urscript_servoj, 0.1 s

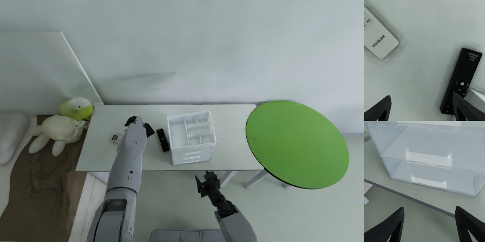R joints 21 -4 16 80 3 6 6, 408 -43 94, 82 38 -42, 40 -91 -4, 57. L joints 16 3 2 -59 58 48 -46, 615 264 104, 22 -1 -98, 58 -80 13, 72. Torso joints -225. Base. Camera 159 61 998, 53 -1 -85, 0 -100 1
servoj([0.3669, -0.0776, 0.2867, 1.3949, 0.0470, 0.1118, 0.1076]) # right
rq_move(92) # right
servoj([0.2717, 0.0586, 0.0271, -1.0345, 1.0209, 0.8358, -0.8038]) # left
rq_move(52) # left
set_torso([-0.225])
set_base([0.000, 0.000, 0.0000])

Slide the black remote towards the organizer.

rq_move(93) # right
rq_move(51) # left
set_base([0.000, 0.009, -0.0200])
